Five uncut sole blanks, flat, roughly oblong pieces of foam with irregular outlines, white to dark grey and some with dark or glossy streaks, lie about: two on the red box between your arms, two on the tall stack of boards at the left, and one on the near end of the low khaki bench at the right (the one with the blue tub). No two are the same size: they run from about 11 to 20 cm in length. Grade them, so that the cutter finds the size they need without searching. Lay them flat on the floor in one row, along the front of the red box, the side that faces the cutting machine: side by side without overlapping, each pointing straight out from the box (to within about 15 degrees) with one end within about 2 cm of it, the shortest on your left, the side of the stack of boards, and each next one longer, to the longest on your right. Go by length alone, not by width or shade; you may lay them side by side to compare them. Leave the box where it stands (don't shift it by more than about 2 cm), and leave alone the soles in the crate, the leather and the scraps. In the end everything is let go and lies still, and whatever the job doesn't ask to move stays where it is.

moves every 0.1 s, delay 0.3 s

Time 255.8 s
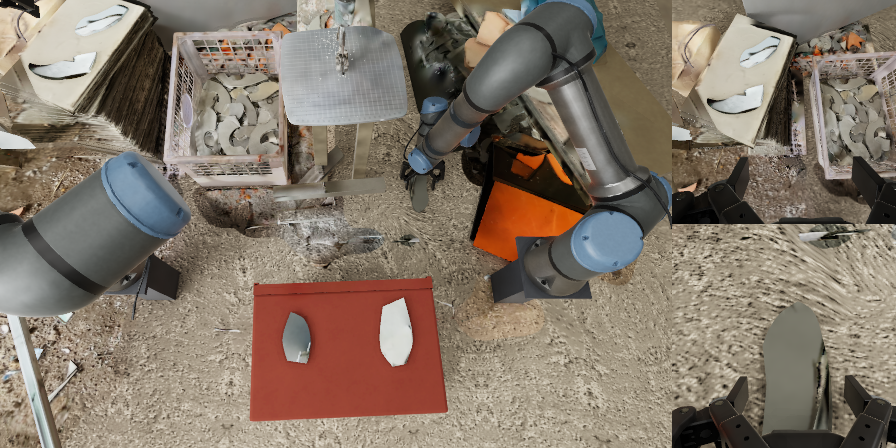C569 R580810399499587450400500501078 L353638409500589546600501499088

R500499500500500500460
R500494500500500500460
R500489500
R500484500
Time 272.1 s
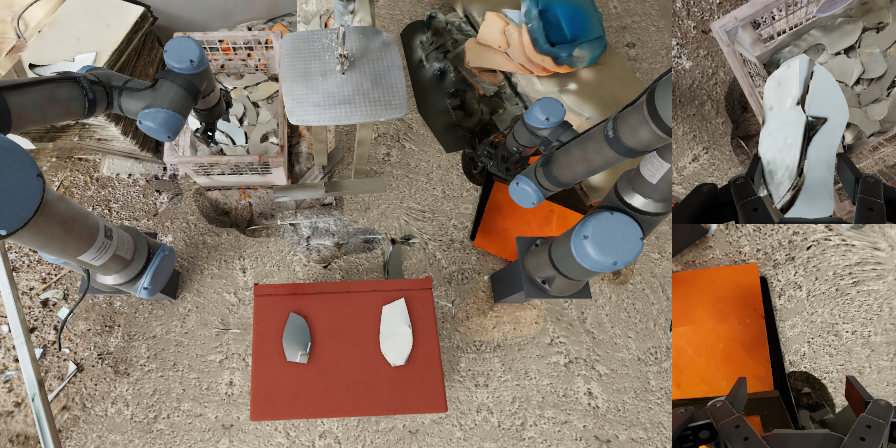C569 R624760387500600500413500549088 L428722400494599513540491591067

L528513476497509499490
L553525449495517497490
L570536421493525496490
L572541400492529496490
L563541388491530497490
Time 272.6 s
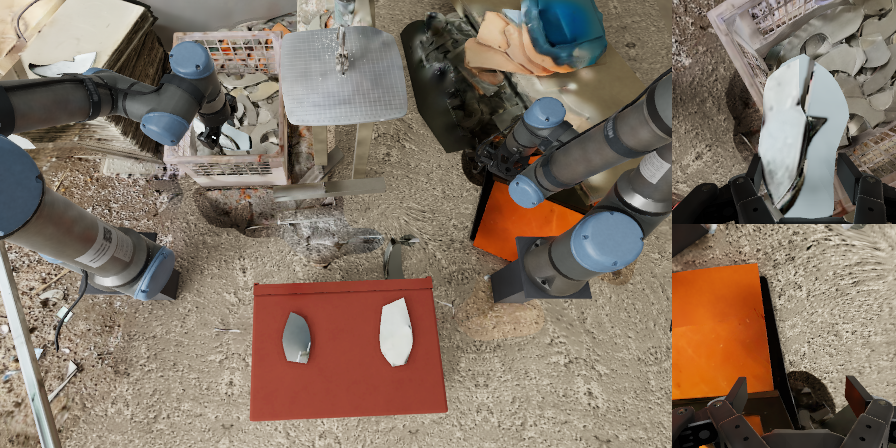C569 R624760387500600500413500549088 L433724395495599511546493588067

L547537389491528498490
L529530405492523499490
L514519436495515500490
L505509470498507500490
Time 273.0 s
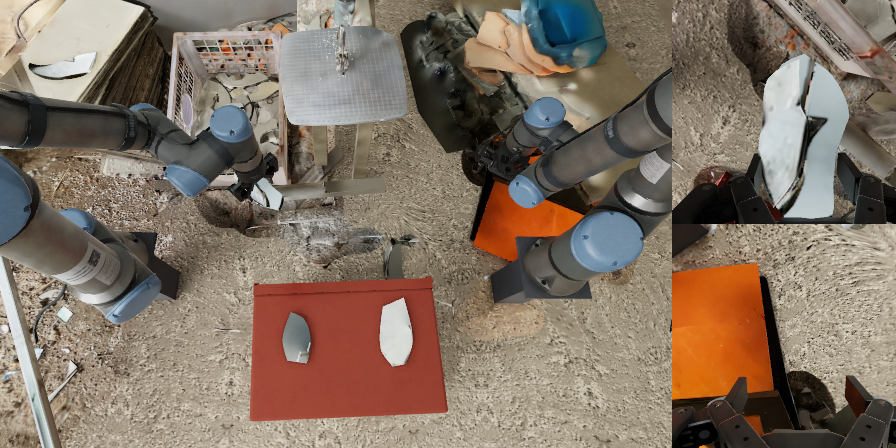C569 R624760387500600500413500549088 L456738359501600501573498568067

L501502493
hold
hold
hold
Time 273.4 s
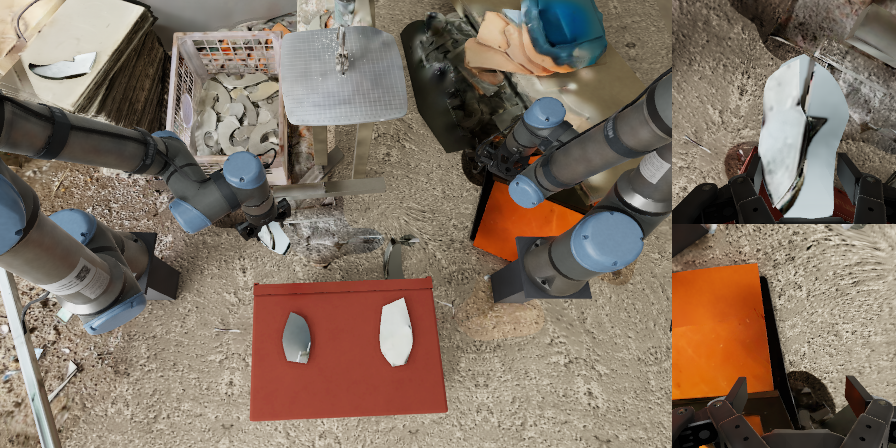C569 R624760387500600500413500549088 L461745337501600496584501554067

hold
L504502500
L516508503499503500490
L532517506499507499490
L548529508499512499490
L558541506499514499490
L565555503499516499490
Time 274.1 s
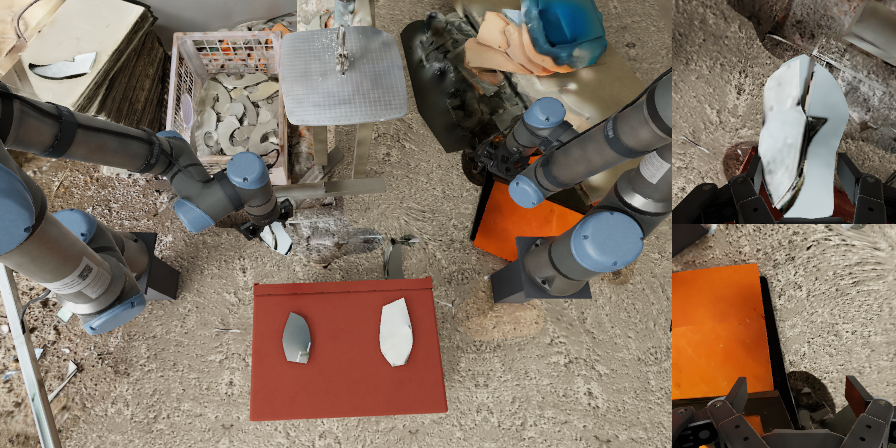C569 R624760387500600500413500549088 L464747338501600495585502552067

L566567497498517499490
L563577490498517499490
L557582484498516499490
L546582479498515499490
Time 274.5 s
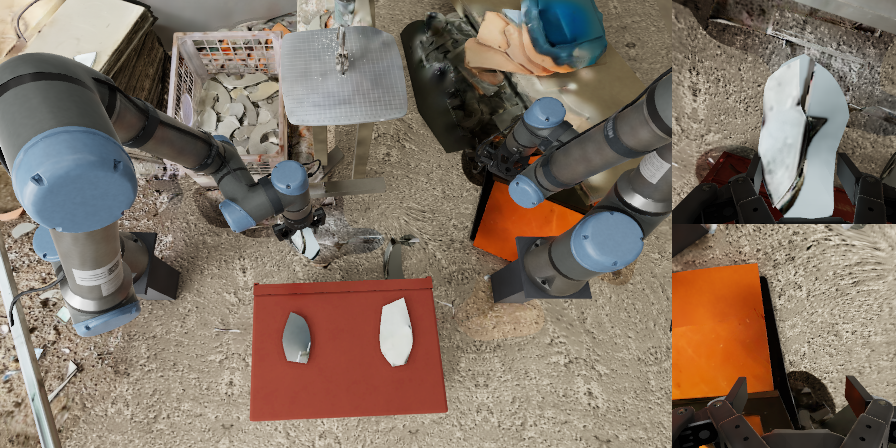C569 R624760387500600500413500549088 L484762339502600493593501536067

L535575478499513499490
L523561481499511499490
L513540487500507499490
L506518494499503500490
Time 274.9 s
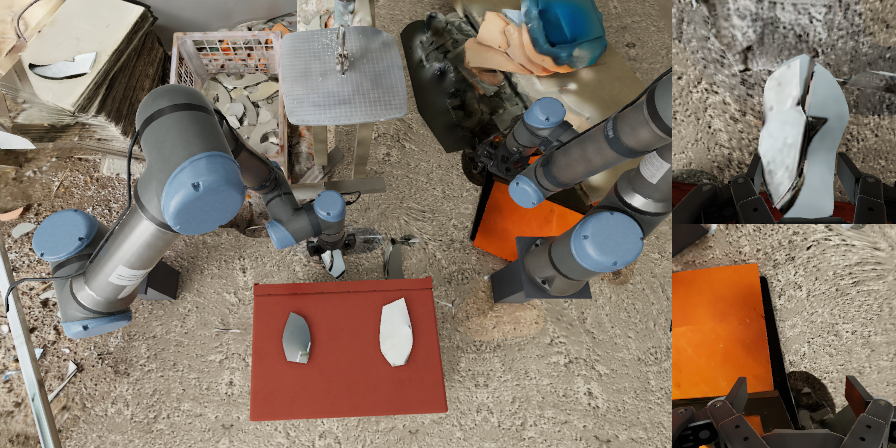C569 R624760387500600500413500549088 L504791333501600490599501517067

L502504498
hold
hold
hold
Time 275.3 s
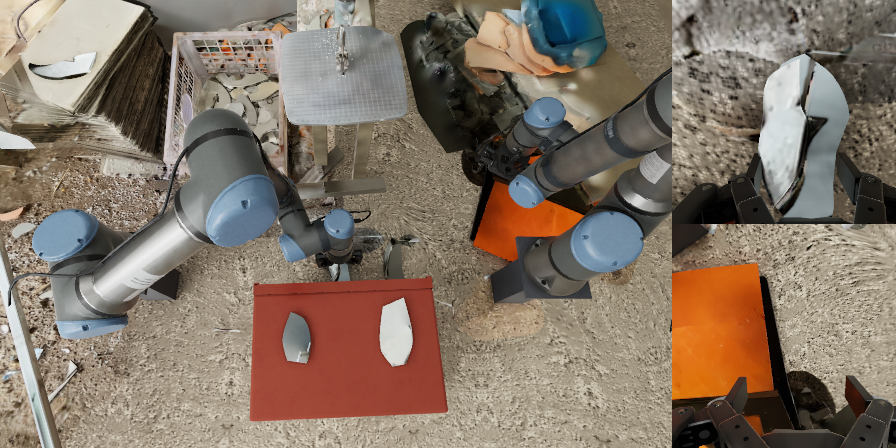C569 R624760387500600500413500549088 L508804328501599489600500509067

hold
L501506497
L502516490
L502521487
L501514490
L500505497
hold
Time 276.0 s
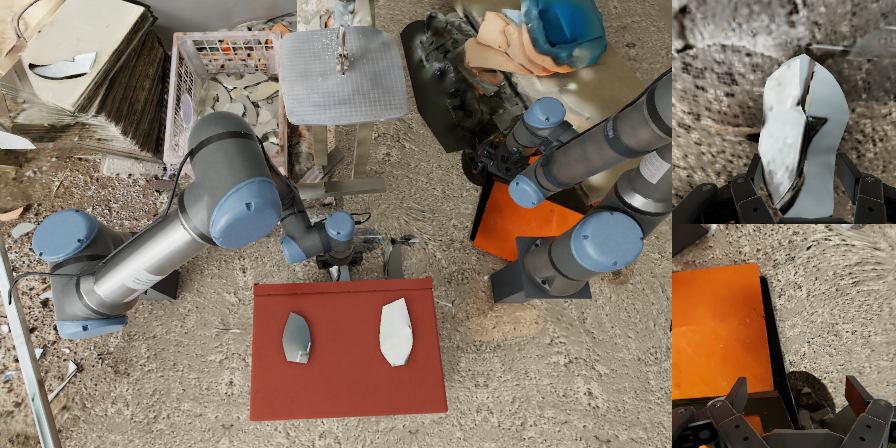C569 R624760387500600500413500549088 L508807326501599489600500509067

hold
hold
L500500500500499500521
L500500500500499500521
L500500499500499500521
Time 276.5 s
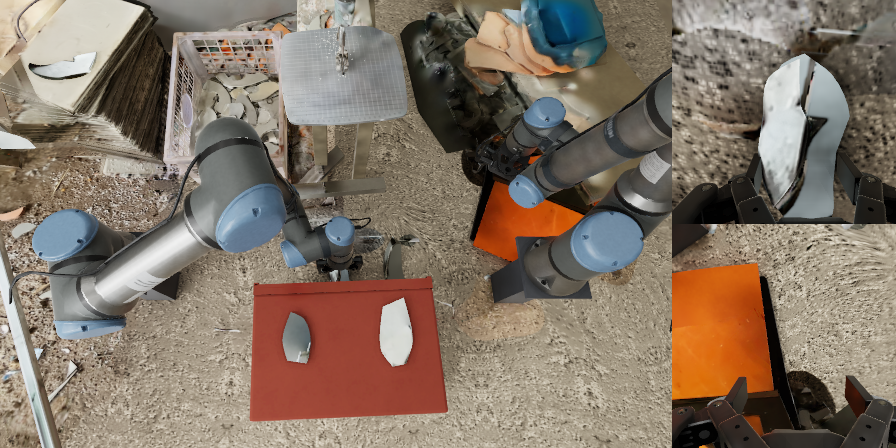C569 R624760387500600500413500549088 L508810325501599489600501509067

L500499499500500500516
L500494500
L499489500
L500485500
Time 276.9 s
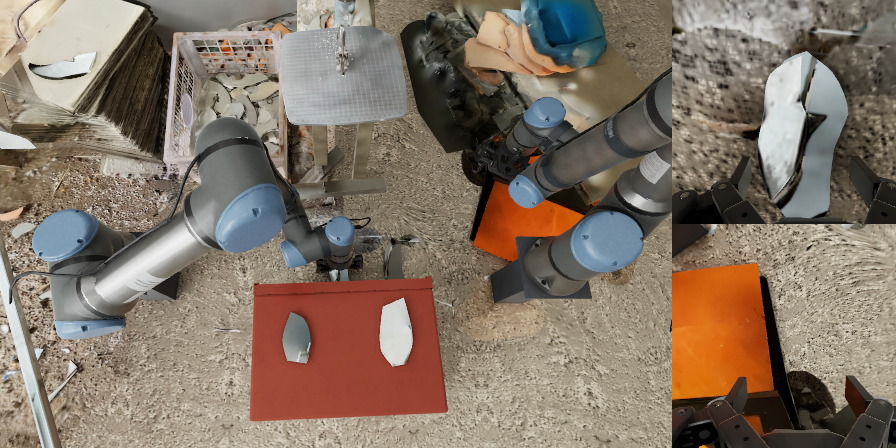C569 R624760387500600500413500549088 L508810325501599489599500510086

L500484500
L501489500
L501494500
hold
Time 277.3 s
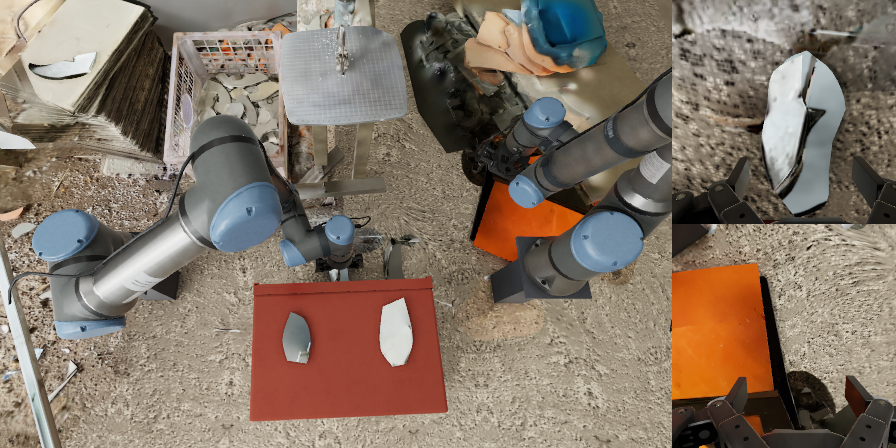C569 R624760387500600500413500549088 L508806325501599489599501510088

hold
L500494504
L495481512502498500500
L487462525504496500500
L477443536506494501500
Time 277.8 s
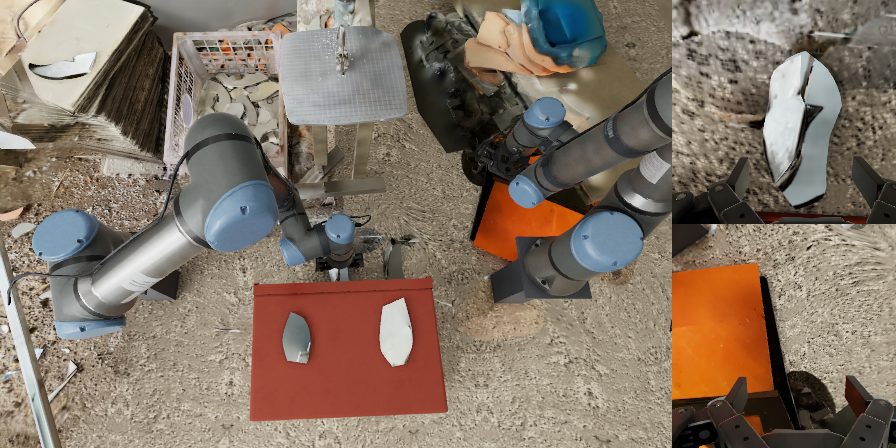C569 R624760387500600500413500549088 L508804325500599489599501510088

L467429543507492502500
L456420545508491502500
L444417544509490503500
L433419539510489503500
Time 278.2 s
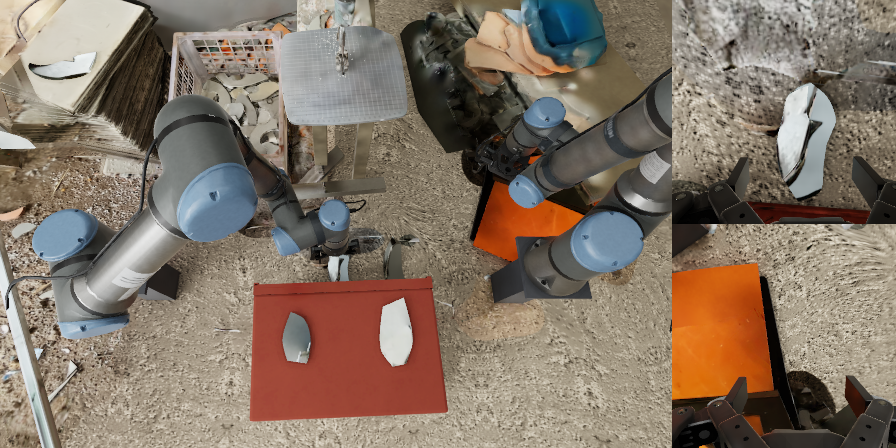C569 R624760387500600500413500549088 L503790334501600494599500515088

L426425532510489504500
L423433524509489503500
L425444517508490504500
L430456510507491503500
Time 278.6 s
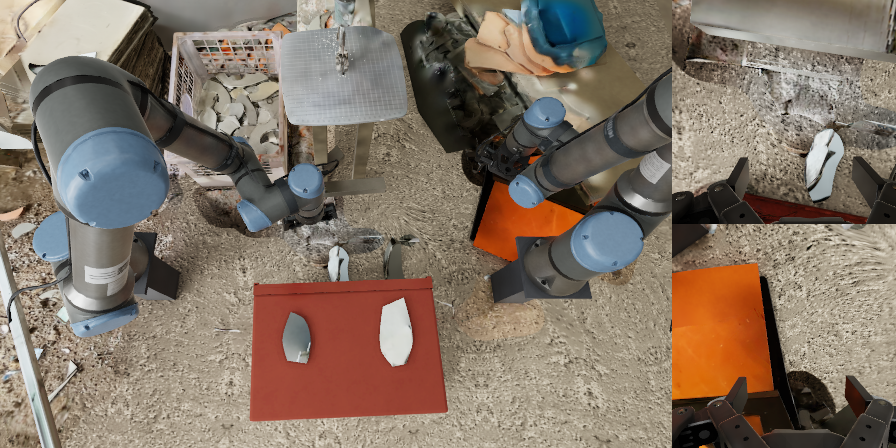C569 R624760387500600500413500549088 L483760350497600505596501528088

L440468504506492503500
L453478501505493502500
L471487500503496502500
L487495500
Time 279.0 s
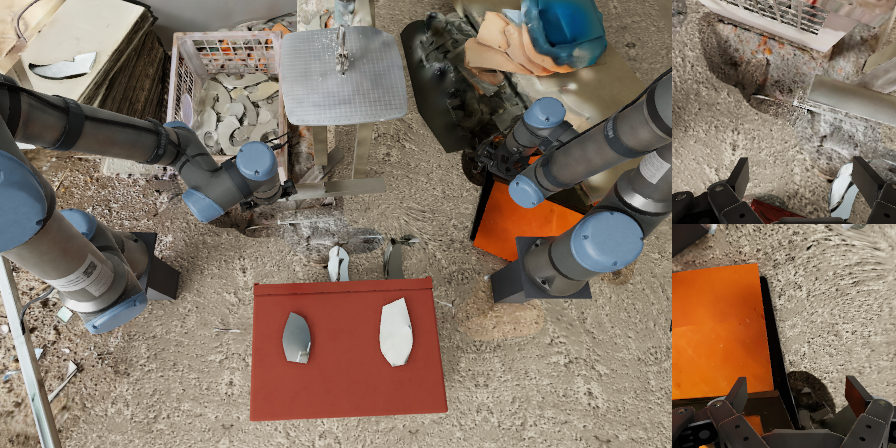C569 R624760387500600500413500549088 L458741356492599515592501539088

L496500500
hold
hold
hold
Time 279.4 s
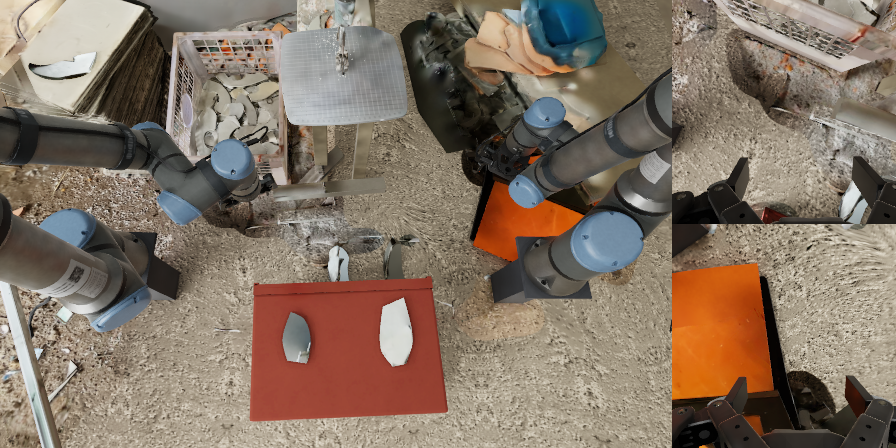C569 R624760387500600500413500549088 L448736357490598518590501544088

hold
L499500503
L499499511499497500500
L497496525499494500500
L495494540498490499500
L491491553498488499500
L485490564497485498500
L476488573496483498500
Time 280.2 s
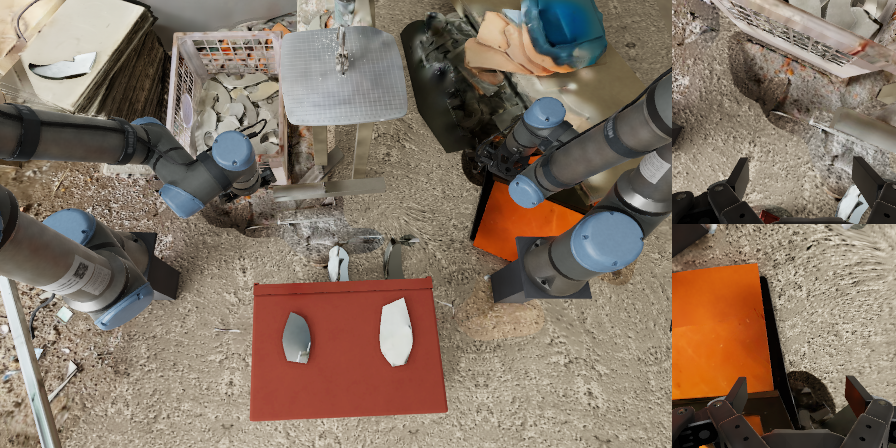C569 R624760387500600500413500549088 L447735362489598517588502548088

L465487581496480497500
L453485587496479497500
L440483589497478496500
L426482589497477496500
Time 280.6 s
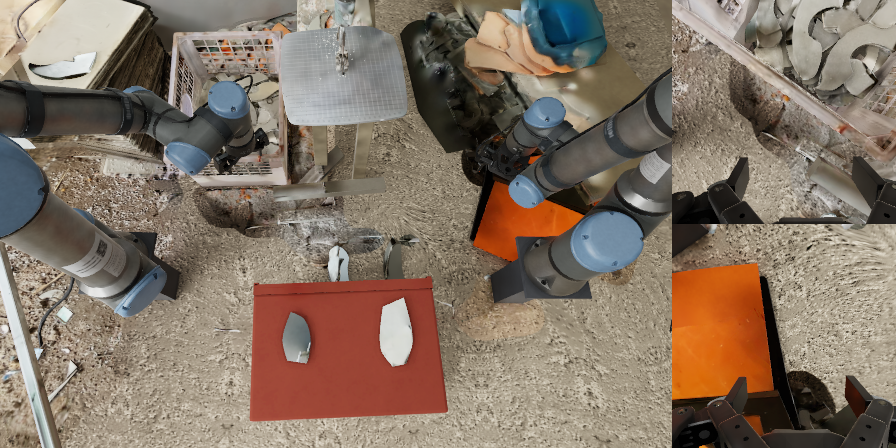C569 R624760387500600500413500549088 L440731390489599509575502566088

L413481584497476495500
L401481578497476495500
L391481568498476494500
L384480558499476495500
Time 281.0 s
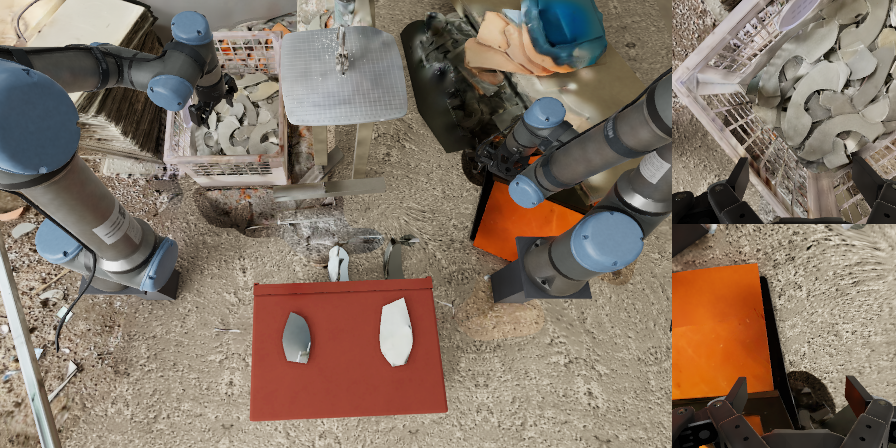C569 R624760387500600500413500549088 L420726419491600503556502583088

L379480545499477495500
L379481533499478495500
L382482520500480495500
L389483510501481496500
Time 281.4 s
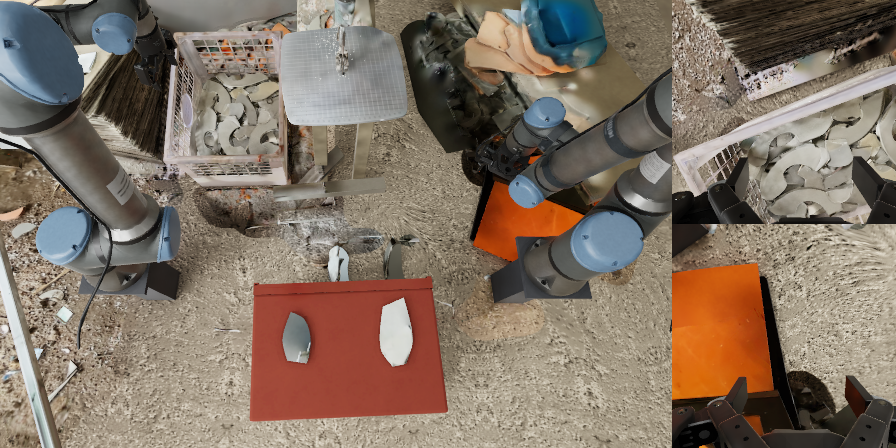C569 R624760387500600500413500549088 L381719444497600499529502596088

L399484502501483496500
L412487496501485497500
L428489493501488497500
L447492492501491498500
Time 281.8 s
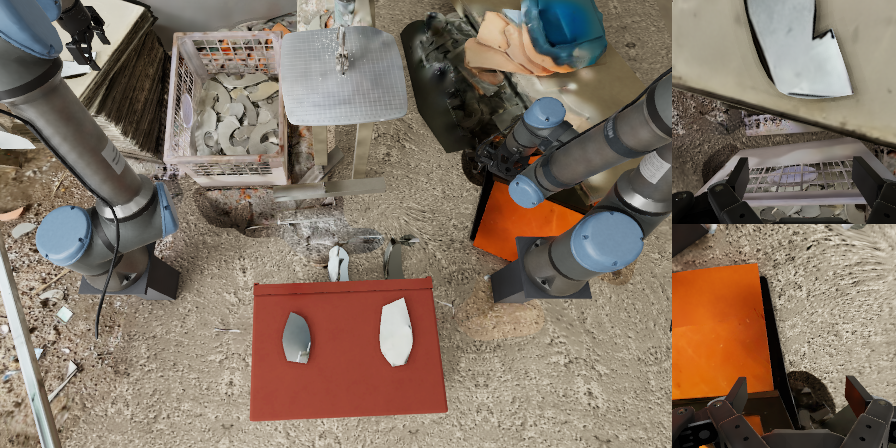C569 R624760387500600500413500549088 L340712453503600499504501600088

L468495495501495498500
L486498498
L497499500
hold
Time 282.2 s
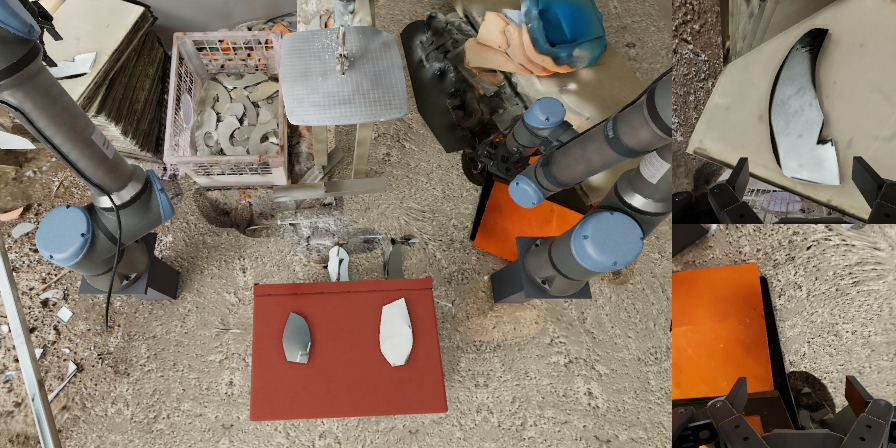C569 R624760387500600500413500549088 L315709451507600500489500599088

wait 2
L500515502
L501543502
L503556500
L504537499
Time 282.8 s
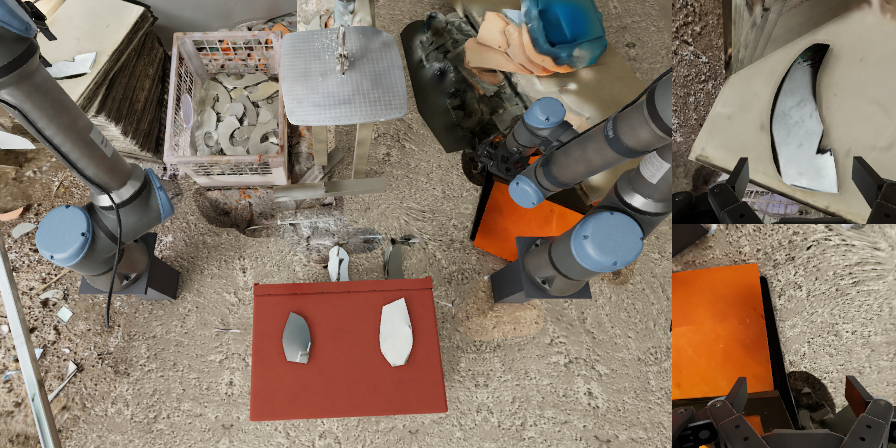C569 R624760387500600500413500549088 L313709451507600501489500599088

L502512499
hold
hold
hold
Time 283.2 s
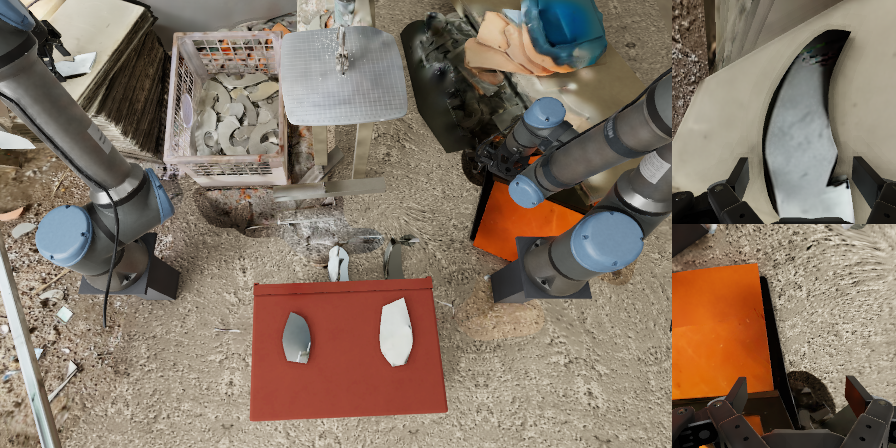C569 R624760387500600500413500549088 L313723451507600501489500599088

L501500500500500500460
L500500500500500500460
L500500500500500500460
L500500500500500500460
L500500500500500500460
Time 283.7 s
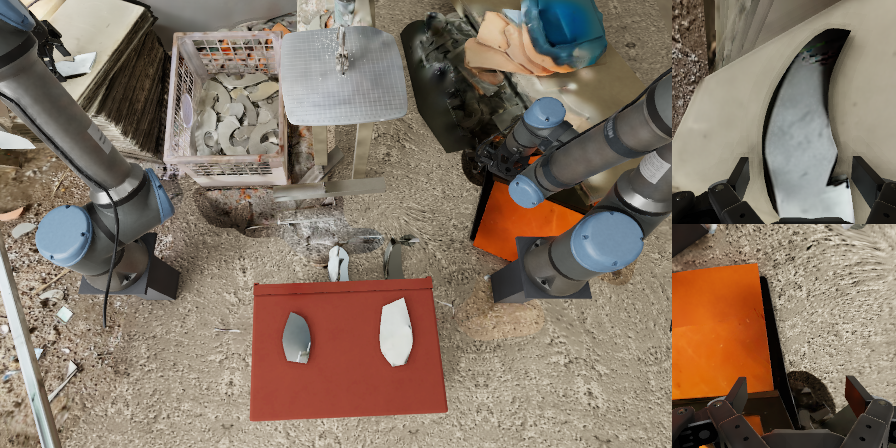C569 R624760387500600500413500549088 L313723451507600501489500599079

L500500500500500500460
L500495500500500500460
L500490500
L500485500
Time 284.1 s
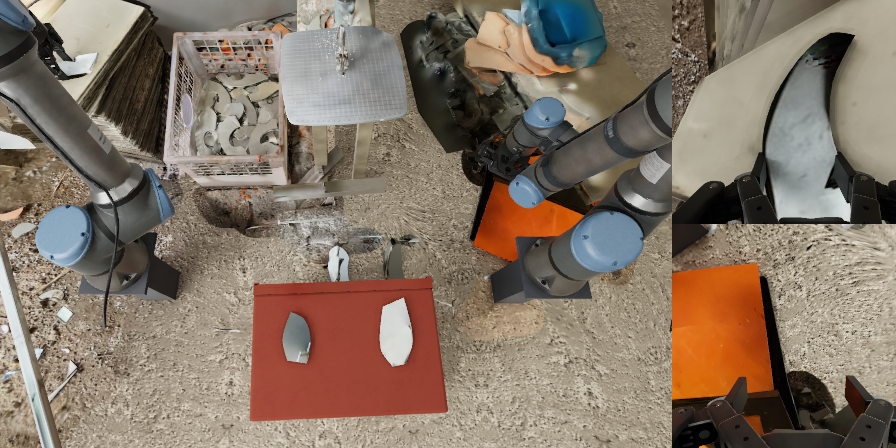C569 R624760387500600500413500549088 L313723451507600501489500599060

L499482501
L499487501
L499493501
L500498501
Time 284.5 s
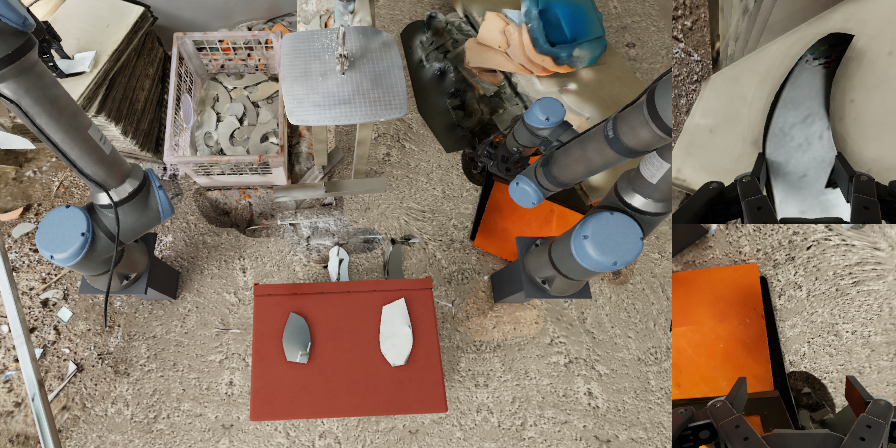C569 R624760387500600500413500549088 L314720451508600501489500599060

L500498501
L499498501
L499498501
L499498501
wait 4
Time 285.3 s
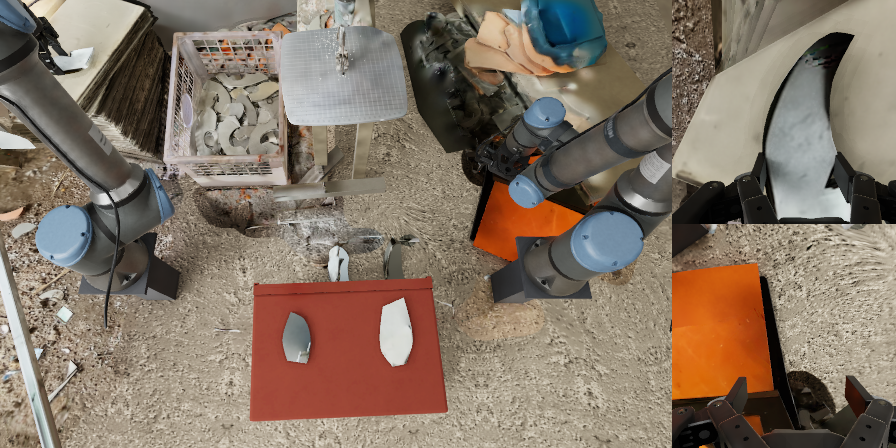C569 R624760387500600500413500549088 L314717451507600501489500599060

L506500500499501501490
L524499502499504501490
L549498503499509502490
L576498501500515502490
L597498496500519503490
L614498487499523504490
L624499475499526505490
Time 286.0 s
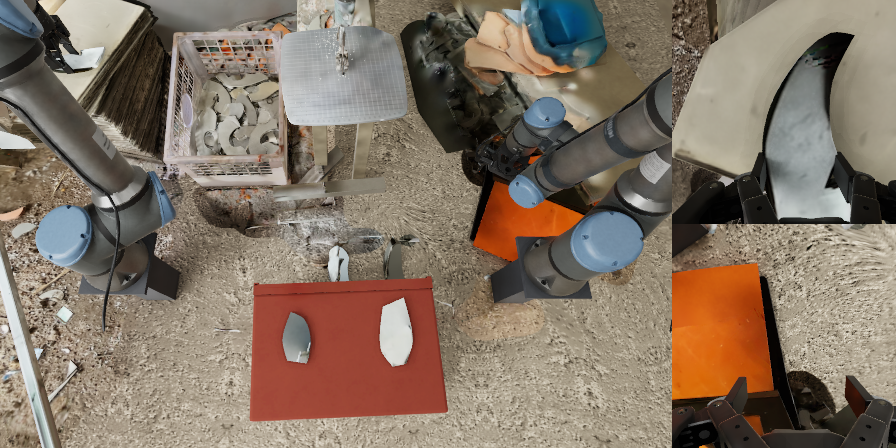C569 R624760387500600500413500549088 L324717452506600500496500600060

L629500461500529506490
L627502446501531505490
L622503433501532506490
L610505422501532505490
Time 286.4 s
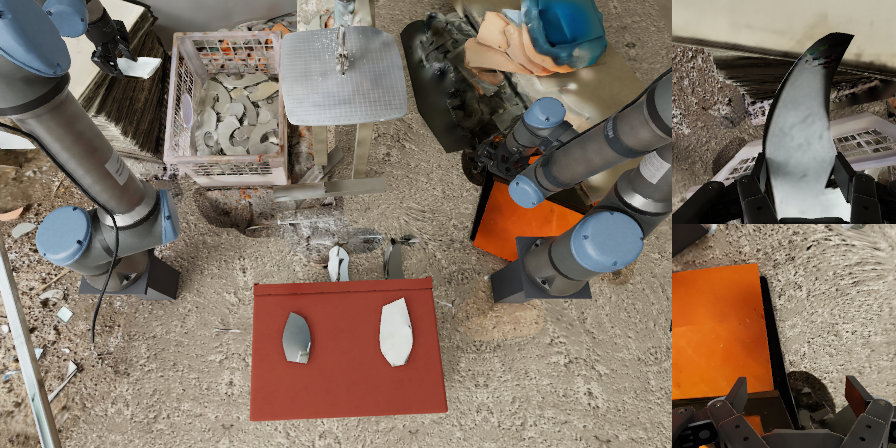C569 R624760387500600500413500549088 L365716445500600499525501597060

L597506415502531506490
L580508411502530505490
L565508411503528505490
L549509416503525503490
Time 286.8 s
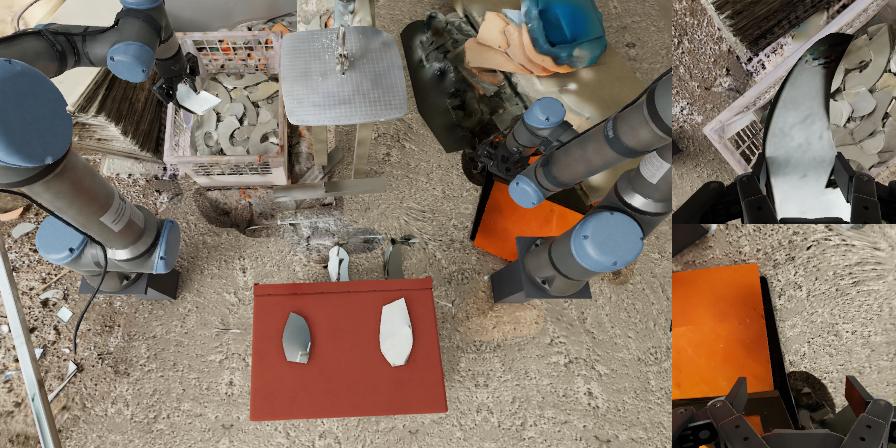C569 R624760387500600500413500549088 L407717419494600502560502580060

L536509425503522503490
L524509438502518502490
L514507454501514502490
L507505471501509501490
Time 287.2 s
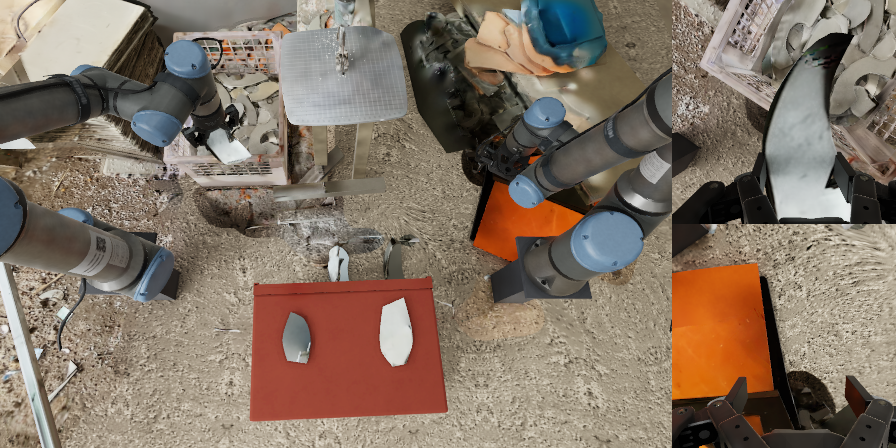C569 R624760387500600500413500549088 L429719387490599509583503555060

L502503487500504501490
L500502496
hold
hold
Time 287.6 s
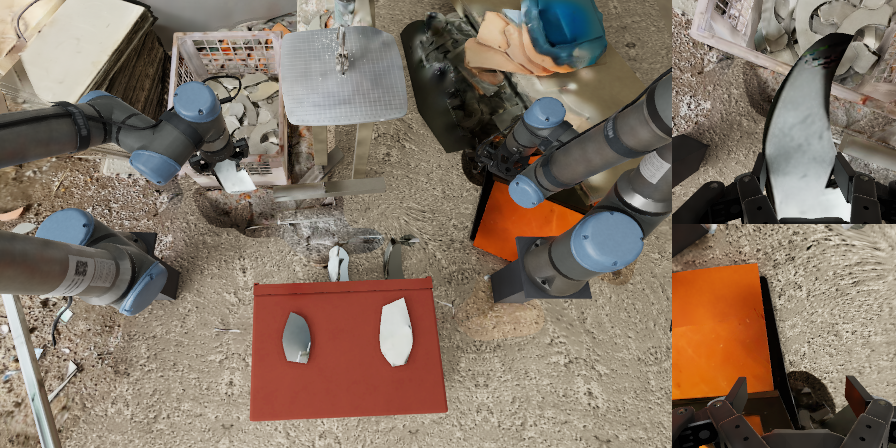C569 R624760387500600500413500549088 L434721372490599512591504541060

hold
L506503498500501500490
L521511493500505501490
L543522485499510501490
L562535472499515502490
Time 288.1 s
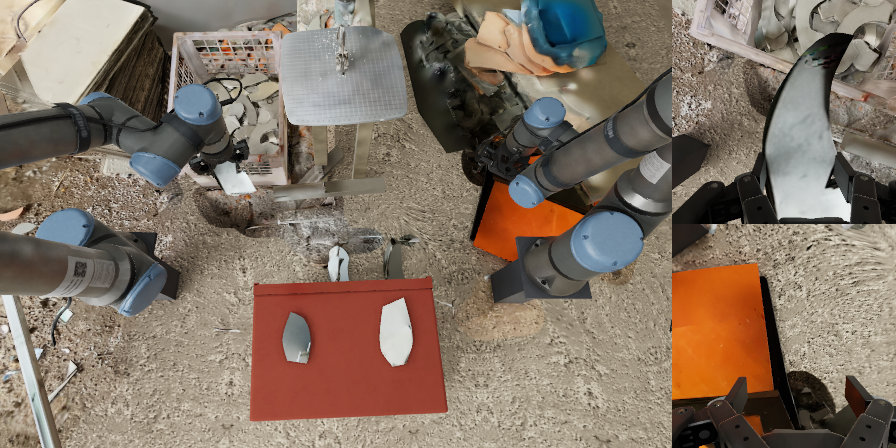C569 R624760387500600500413500549088 L434722371490599512591504540060

L573545458499517502490
L575554443499519502490
L568559433499518502490
L556558430500517502490
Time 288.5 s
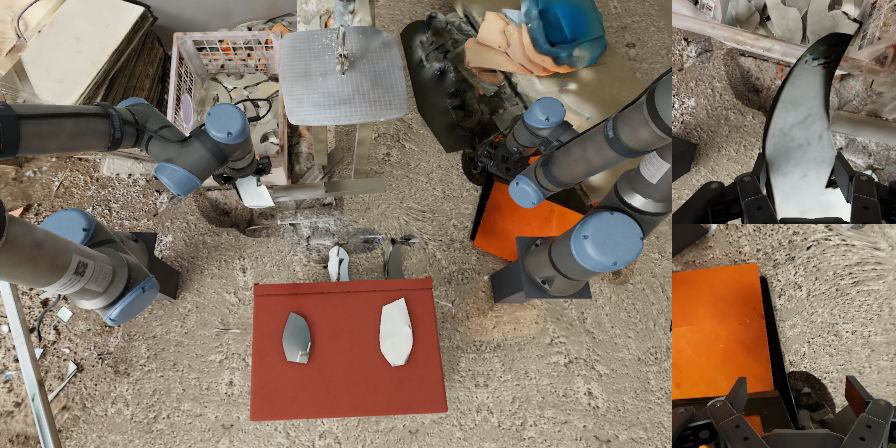C569 R624760387500600500413500549088 L450730364490599513596506528060

L540550438500514502490
L523533458500509502490
L509515481500504501490
L502503495
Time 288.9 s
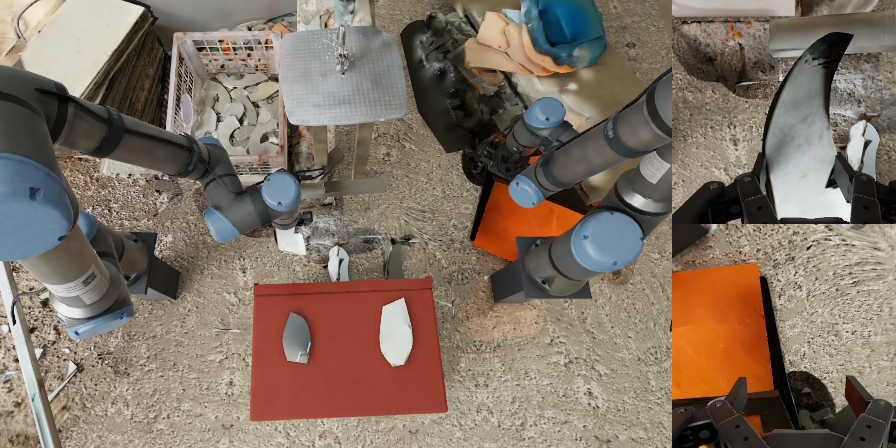C569 R624760387500600500413500549088 L472750340491599514599508506060

hold
hold
hold
L507504501
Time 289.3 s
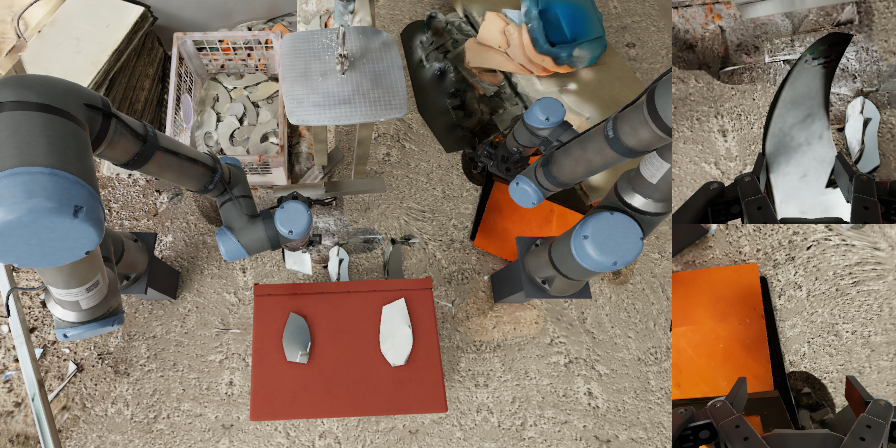C569 R624760387500600500413500549088 L476756332490598515600510501060

L527514503497501499490
L555530505495501497490
L578547506492502496490
L589563505491502496490
L590575503489502496490
L582581499489502496490
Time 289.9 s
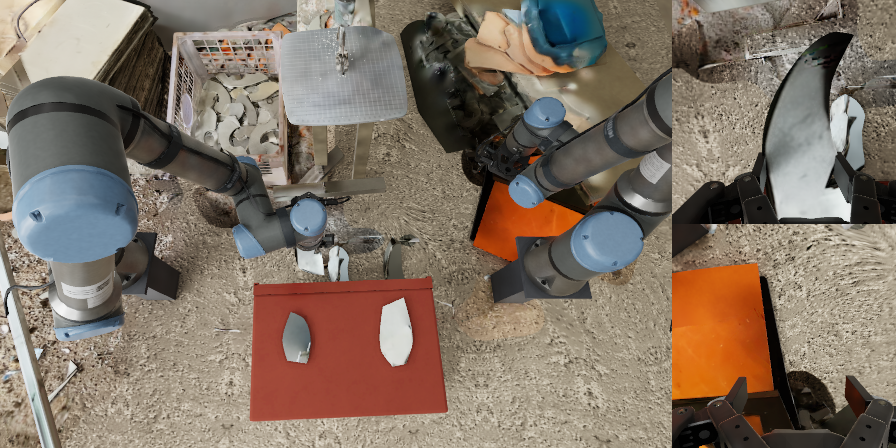C569 R624760387500600500413500549088 L488763333492599511600508499060

L568579496491502496490
L552567495493502497490
L531545495495501498490
L513521497
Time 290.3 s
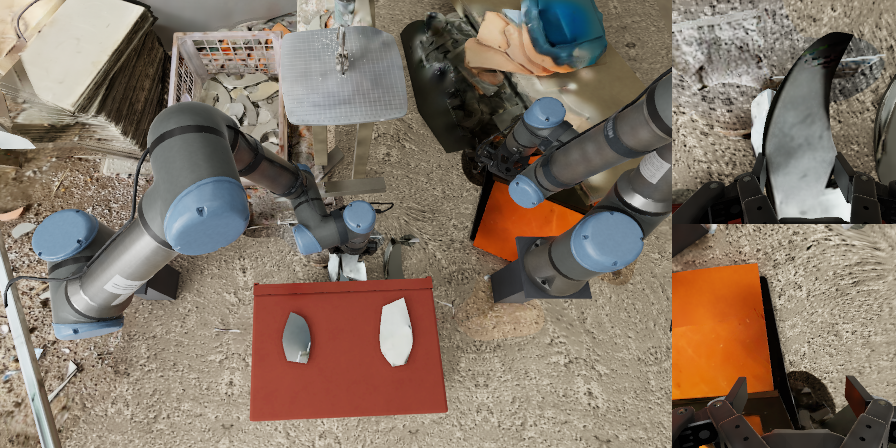C569 R624760387500600500413500549088 L519789333497600498600502497060

L502506498
hold
hold
hold
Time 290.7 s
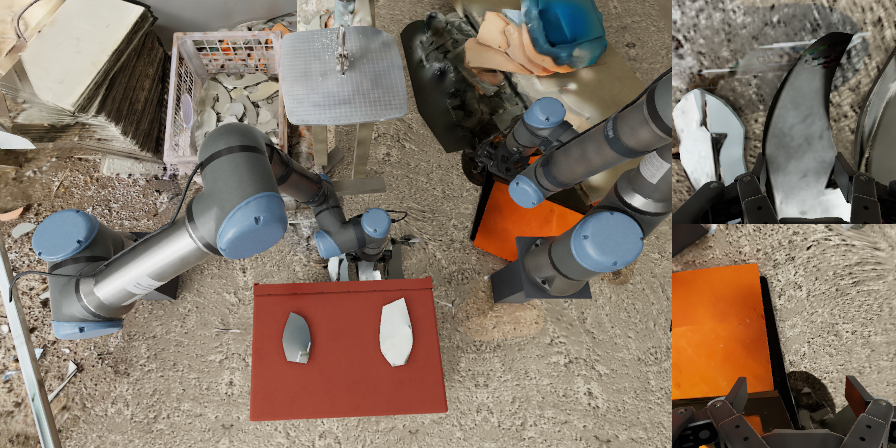C569 R624760387500600500413500549088 L530804331500600493600500495060

hold
L500506496
L501516490
L501520486
L501513491
L500504497
hold
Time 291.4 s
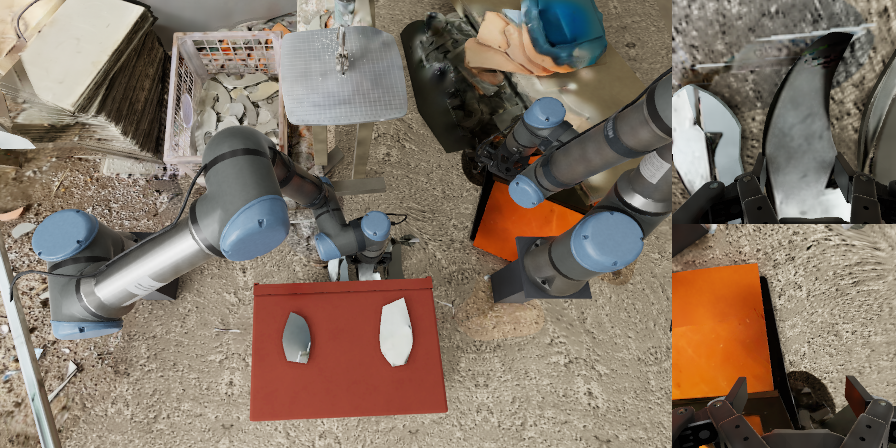C569 R624760387500600500413500549088 L530807329500600493600500495060

hold
hold
L500500500500500500529
L500500500500500500529
L500500500500500500529
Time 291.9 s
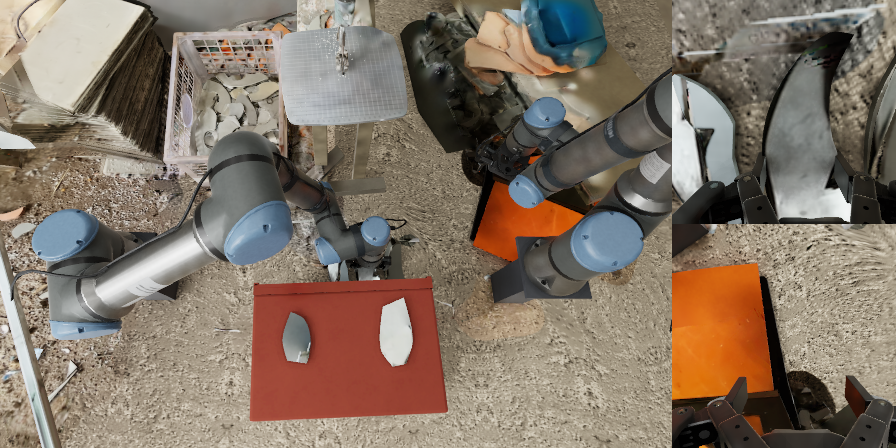C569 R624760387500600500413500549088 L530809327500600493600500495060

L500499500500500500522
L500494500500500500510
L500489500
L500485500
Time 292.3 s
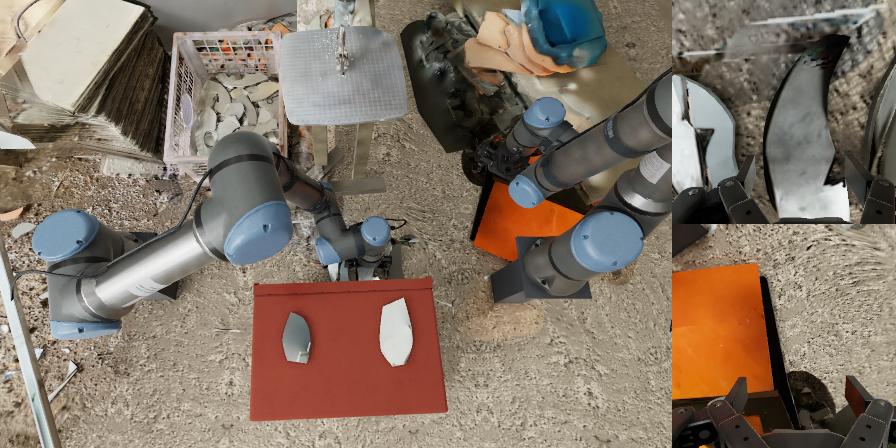C569 R624760387500600500413500549088 L530809327500600493600500495083

L500484500
L500489500
L500494500
hold
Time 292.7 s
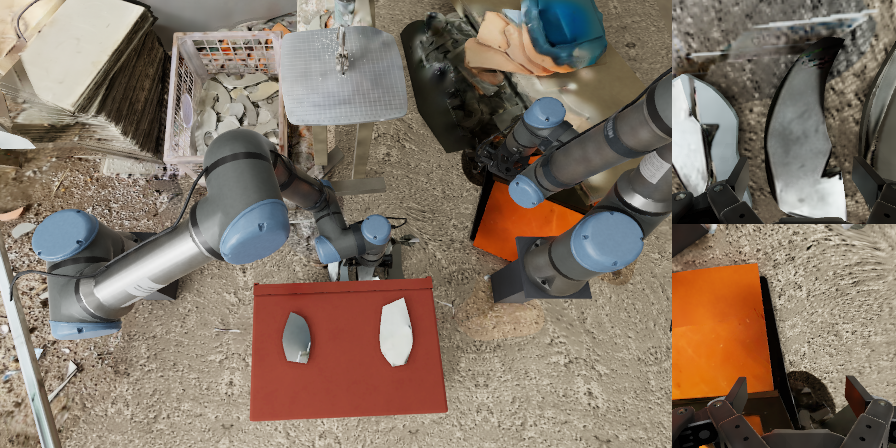C569 R624760387500600500413500549088 L530806327500600493600500495088

hold
L504489500501500500500
L513462499503500499500
L524423498505500498500
L530387494507500497500
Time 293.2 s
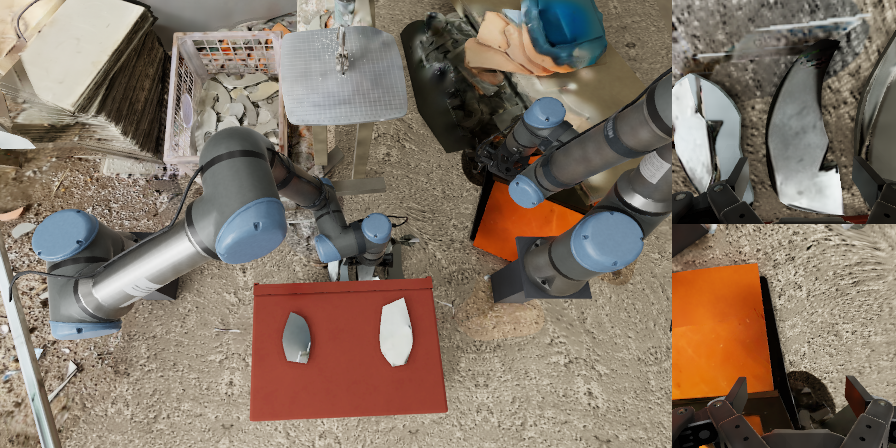C569 R624760387500600500413500549088 L530804328500600493600500495088

L526365490508500496500
L517358485508500496500
L506366484507499495500
L499389484506499496500
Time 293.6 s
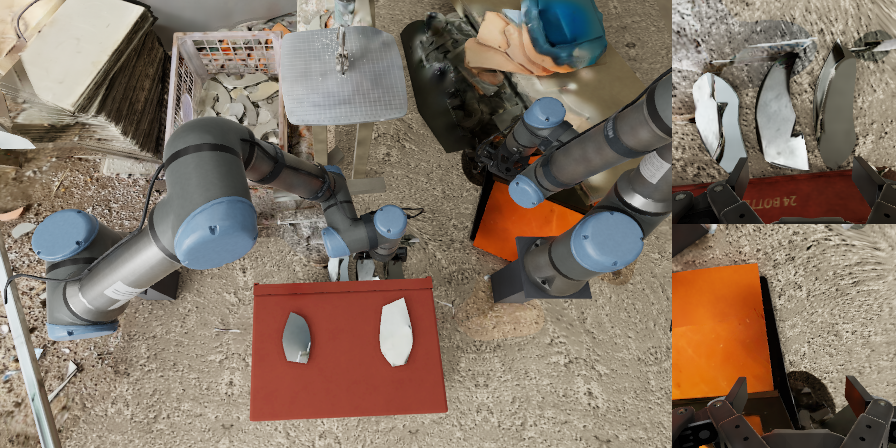C569 R624760387500600500413500549088 L538775326502600499600498495088

L495428489504499497500
L497468494
L500492499
hold
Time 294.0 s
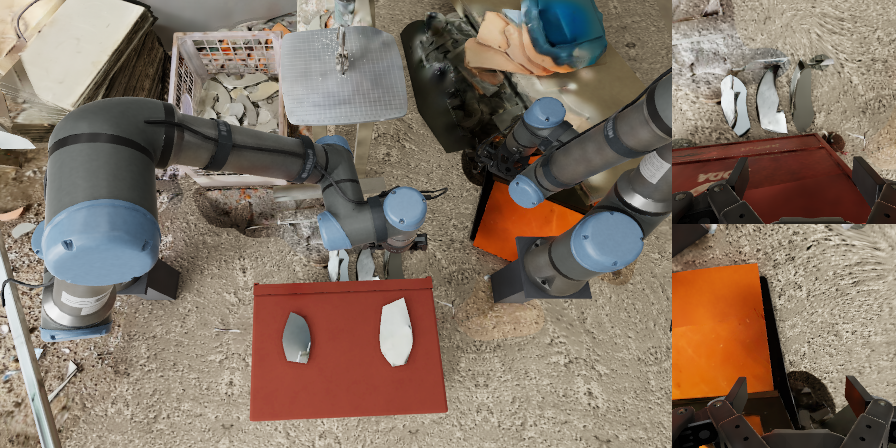C569 R624760387500600500413500549088 L540730320507599507600493496088

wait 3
L503499483497501500500
L509497442490501501500
L512492390481501503500
L508487358477500505500
